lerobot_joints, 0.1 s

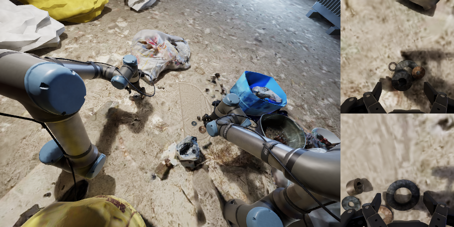R joints -51 -111 -115 -45 92 34, 484 -245 11, 0 0 -100, 8 -100 0, 87. L joints -91 -108 -114 -50 91 -1, 518 338 37, 0 0 -100, 0 -100 0, 87. Camera 1 0 850, 49 6 -87, 29 -95 10
{"right_j1.pos": -50.6, "right_j2.pos": -110.6, "right_j3.pos": -115.3, "right_j4.pos": -44.7, "right_j5.pos": 91.6, "right_j6.pos": 34.5, "right_grip.pos": 100, "left_j1.pos": -90.6, "left_j2.pos": -107.9, "left_j3.pos": -113.8, "left_j4.pos": -49.6, "left_j5.pos": 90.9, "left_j6.pos": -0.8, "left_grip.pos": 100}

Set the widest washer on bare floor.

{"right_j1.pos": -50.6, "right_j2.pos": -110.9, "right_j3.pos": -115.5, "right_j4.pos": -44.2, "right_j5.pos": 91.6, "right_j6.pos": 34.5, "right_grip.pos": 100, "left_j1.pos": -90.6, "left_j2.pos": -107.9, "left_j3.pos": -113.8, "left_j4.pos": -49.6, "left_j5.pos": 90.9, "left_j6.pos": -0.8, "left_grip.pos": 100}
